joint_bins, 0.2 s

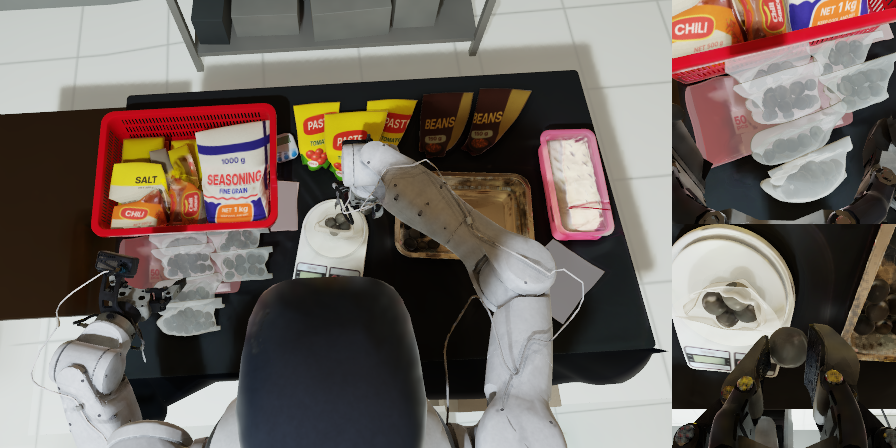R joints -10 -72 10 -67 -17 49 85, 498 -94 127, 6 0 -100, -1 -100 0, 27. L joints 110 -80 -123 -132 50 -30 -59, 355 349 195, 79 -22 -57, -25 -97 3, 120. Camera 75 -24 1262, 32 0 -95, -5 -100 -2

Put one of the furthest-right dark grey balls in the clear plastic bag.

129 114 125 135 129 134 127 52 128 128 128 128 128 128 128 255
